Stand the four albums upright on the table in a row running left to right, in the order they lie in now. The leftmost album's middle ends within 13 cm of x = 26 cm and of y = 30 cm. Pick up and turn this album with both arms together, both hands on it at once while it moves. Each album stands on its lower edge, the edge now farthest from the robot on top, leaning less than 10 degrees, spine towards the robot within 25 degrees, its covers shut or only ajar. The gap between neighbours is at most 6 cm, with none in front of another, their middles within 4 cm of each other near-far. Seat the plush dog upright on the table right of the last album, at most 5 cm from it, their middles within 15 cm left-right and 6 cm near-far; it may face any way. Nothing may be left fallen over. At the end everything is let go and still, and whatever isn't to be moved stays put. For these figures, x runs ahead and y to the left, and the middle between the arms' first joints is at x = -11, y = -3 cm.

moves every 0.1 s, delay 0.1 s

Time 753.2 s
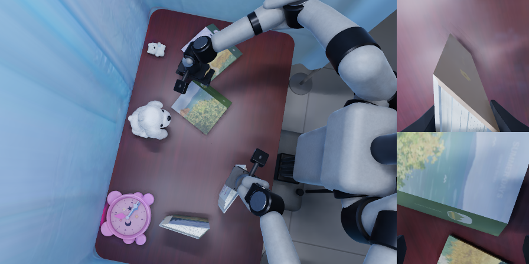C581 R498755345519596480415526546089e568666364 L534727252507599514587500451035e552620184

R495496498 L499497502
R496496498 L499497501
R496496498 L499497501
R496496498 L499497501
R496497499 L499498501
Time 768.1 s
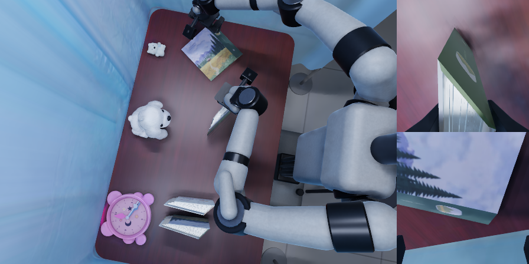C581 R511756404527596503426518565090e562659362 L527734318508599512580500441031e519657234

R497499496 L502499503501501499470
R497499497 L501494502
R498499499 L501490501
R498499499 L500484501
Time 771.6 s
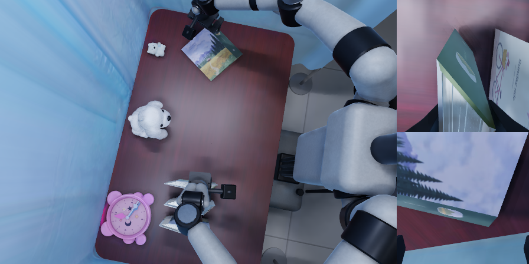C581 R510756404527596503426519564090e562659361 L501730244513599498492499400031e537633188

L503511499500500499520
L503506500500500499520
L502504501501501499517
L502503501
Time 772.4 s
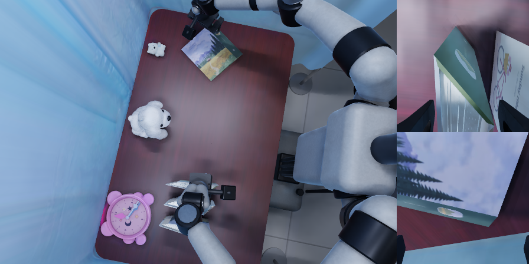C581 R510756404527596503426519564090e562659361 L502734244514599499492500400048e537635188

hold
hold
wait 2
L500490500
L500480500
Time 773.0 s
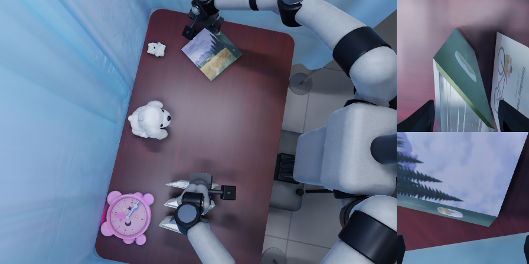C581 R510756404527596503426519564090e562659361 L502734244515599499491501400048e537635188

L499467500
L498460499
L500468508499498502500
L502478517500496502500
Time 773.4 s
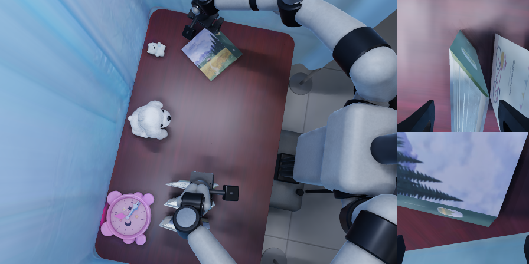C581 R510756404527596503426519564090e562659361 L503723245516599500492501400048e539630188

L508490534501494501495
L512496547502493501495
L519499559503493500491
L519500561503492500494
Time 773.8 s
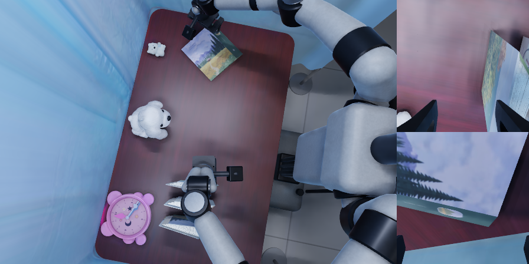C581 R510756404527596503426519564090e562659361 L506719261514599505502505400042e537628191

L519504561503492500492
L520509561505493500495
L522515561506493499493
L522519561507492498495
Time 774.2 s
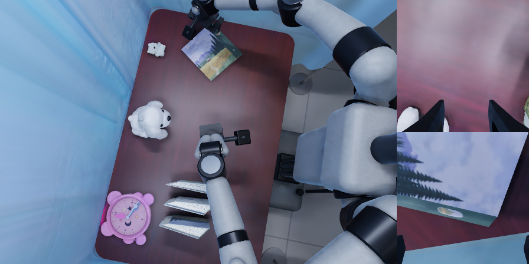C581 R510756404527596503426519564090e562659361 L510720282511599511513510401033e530632199

L522524560509493498492e479539530
L521527559509493498495e482544531
L518528558509492499493
L517526560510492499495
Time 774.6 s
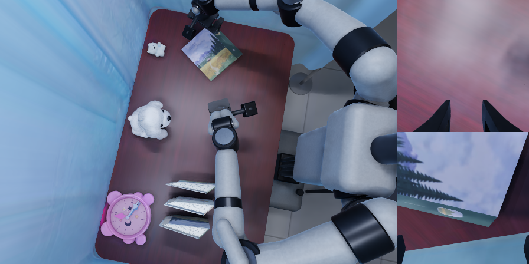C581 R510756404527596503426519564090e562659361 L519731309510596525526522406023e522648213

L519526559510492500493
L520528557509491500495
L523528557509491500493
L522527558510490501495
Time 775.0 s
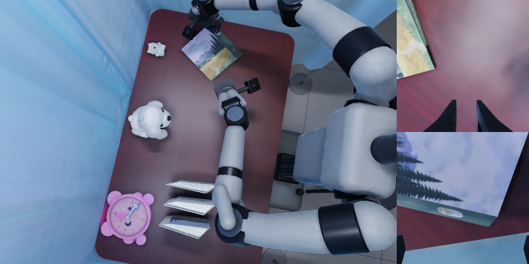C581 R510756404527596503426519564090e562659361 L524742333504592540538535414014e521665229

L523526558509489502495
L523526558509489502500
L523522556509490501500
L521520551508490501500
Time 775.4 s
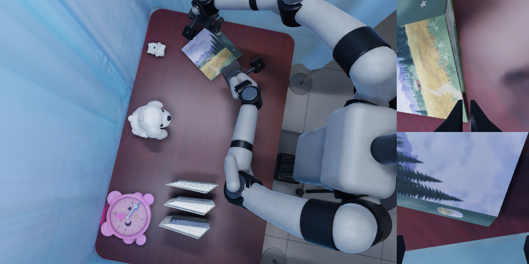C581 R510756404527596503426519564090e562659361 L530754356493586551549548427006e529682247

L516514537506493501494
L514508526504496500494
L506503513502498500500
L503501504
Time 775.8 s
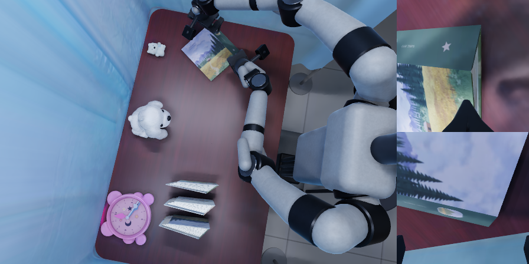C581 R510756404527596503426519564090e562659361 L535759369487582556554553435000e538690259

hold
hold
R501507499 L501504499
R502513498 L501508499
R504521496 L501515500
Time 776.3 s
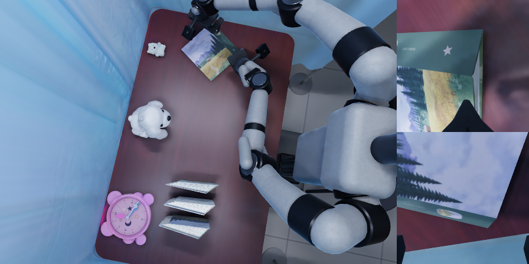C581 R510757403527596502426519564090e562659361 L536760369487581556555554436000e539690260

R507526496 L502518501
R507522497 L504515501
R506517496 L504512501
R506509495 L499507505
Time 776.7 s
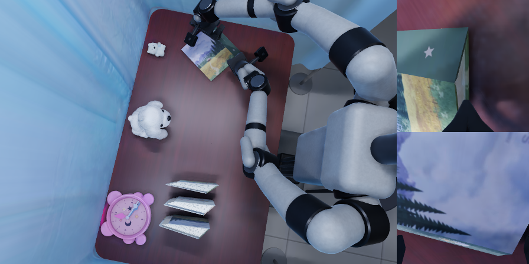C581 R512765401528596502426520564090e561663360 L536766369486582556555553436000e542692262

R508504492 L495503509
R509501493 L495499508
R509500497 L497496507
R509498494500502500500 L495496503
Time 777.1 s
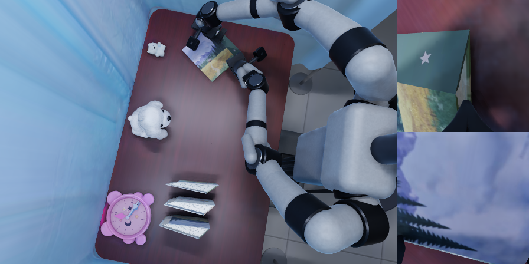C581 R514766399526596504425518564090e564663362 L536769371487582556554553435000e543692264

R509497492499503500500 L495495500500500501500
R509493490499503500500 L495496498500501501500
R510490490499503501500 L494496497500502501500e496502493
R511483490500502502500 L494496498e498503494
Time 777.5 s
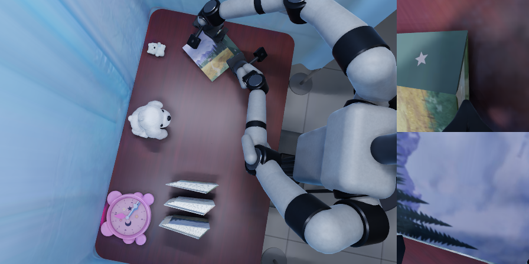C581 R515762397523597505427514567090e567658364 L536769370489583555554552433000e543692264

R512478491501502502500 L494496500
R515475488501502502500 L496496501
R516472486501502503500 L496496501500499500500
R519471482501502504500 L497496500
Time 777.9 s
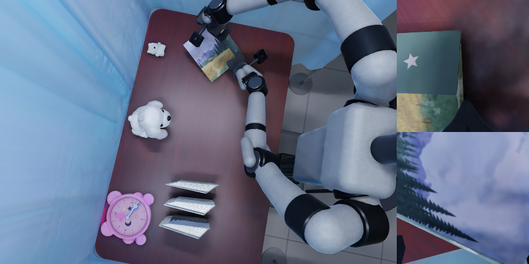C581 R517751394518598508427508568091e575648368 L536770369489583555553551432000e543693262

R522472479501502504500 L497495500
R525474477501502503500 L498495500500500501500
R526476476501502503500 L498495501
R527478474 L498494502
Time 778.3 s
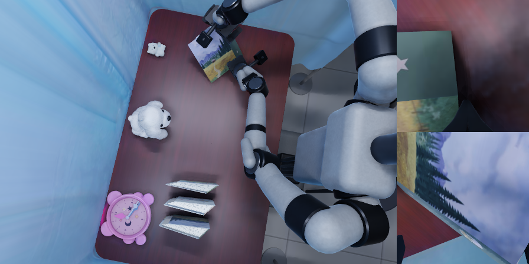C581 R523738386510599511428499569091e586636369 L537771368490584554553550432000e543694261

R529479473 L498494502
R529483474 L499494501
R527486475 L500494500
R526490476 L501494498
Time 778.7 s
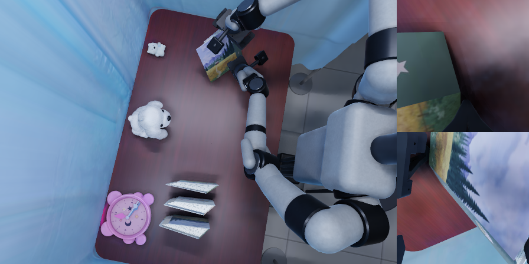C581 R531728376509599511428498569091e595629369 L537770367490584554553550432000e542694261

R525493476 L502496496
R524496477 L502498494
R523499478 L501502492
R520501482 L500504490
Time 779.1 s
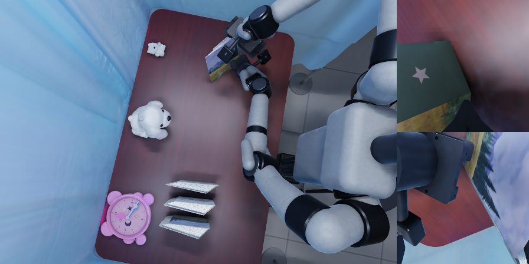C581 R539725366509599511428499570091e600625368 L539768367489582556552552433000e542694259

R518502485 L500502492
R514503489 L500501495
R511503493 L499502496
R508503497 L499502496
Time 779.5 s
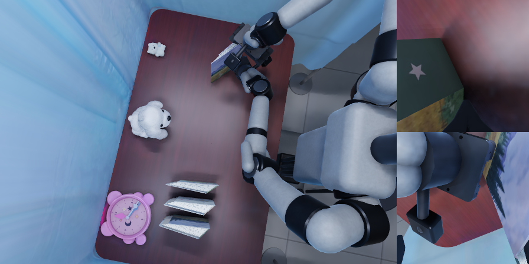C581 R543725361509599511428499570091e603625367 L540768366489583555552552433000e542695258

R507503498 L498502496
R506503499 L498501497
R506503499 L498501497
R506503499 L499501498
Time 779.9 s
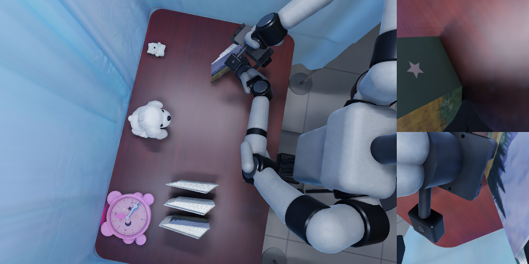C581 R544725361509599511428499570091e603624367 L539768365489583555552552433000e541695258

R505503499
R505502499
R504502500
R504502500
R504502500
R504502500
R504502500
R504502500
R504502500
R504502500
R504502500
R505502499
R506502497
R504493498
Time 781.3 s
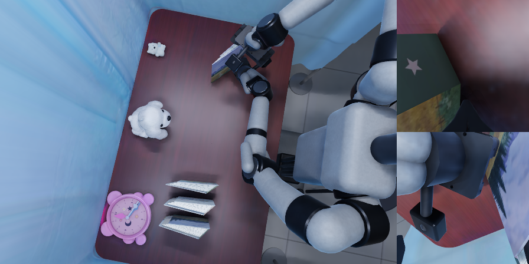C581 R545725360509599510428499570091e603624367 L539768365489583555552552432000e541694258

R501483499
R490479497
R476480494
R460481483 L501490499499499499514
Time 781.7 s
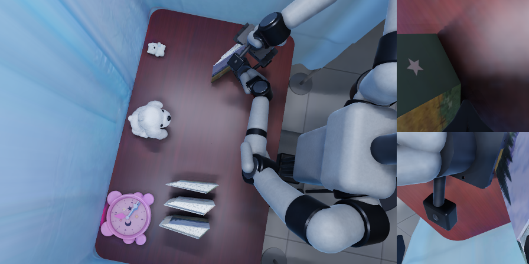C581 R547721359513599509430502571091e605623366 L539768365489583555552552432000e541694258

R449481474 L503481497499499499506
R440479470 L509463494496500494509
R440480467 L514453490492499488505
R439480465e442500480 L513443489490498487517
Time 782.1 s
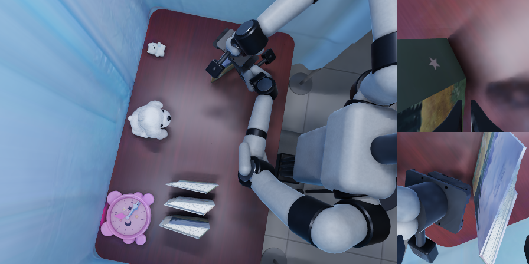C581 R527714350512599511430501571091e587626366 L543758363494586551557545431008e537691256

R437478464e444494472 L512439490490497488514
R436474465501498502500 L512440493489498488520
R438475464 L510443496489499489515
R436474464500498503500 L500449507490500489521
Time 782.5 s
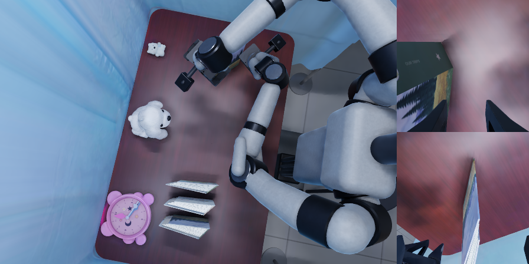C581 R505707338514599510430503571091e565625355 L548735358509593536566522428032e531679257

R437474463500498503500 L493458514491501487514
R441476464500497502500 L481473519493501491526
R446478465500497501500e469492440 L480485520495501494520
R461483473 L485494519497501496523
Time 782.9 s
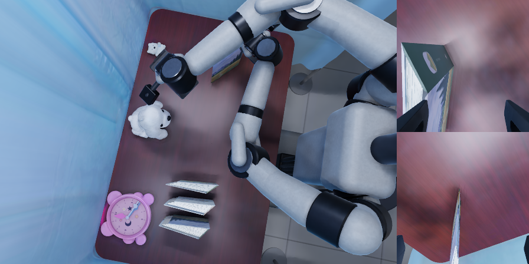C581 R481699326513599510430502571091e550623337 L543721363522594525568503427062e529668265

R472486479501498502500 L490496519500501498514
R486492488 L494507514
R494495495 L494516511
R498496497 L497520507501500499485
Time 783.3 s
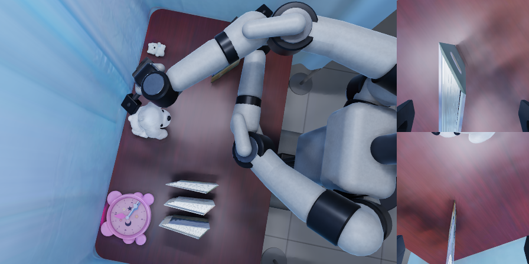C581 R472696320512599511429501571091e544623325 L539723369525594523568500426080e532665270

R498496498 L500519505501500500485
R498496498 L503514504501501499479
R498496498 L502511504501501499488
R498497499e501495495 L501509503501501500486
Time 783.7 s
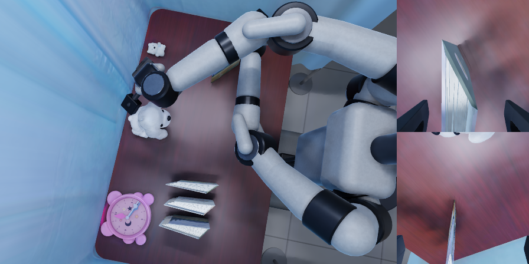C581 R472696320512599511429501571091e544623325 L538730370526594523568499426055e534668272

R499498499e501495494 L502507502500501500492
R498499499 L502503502500500500469
L502501503501500500473
L502500503501501500470
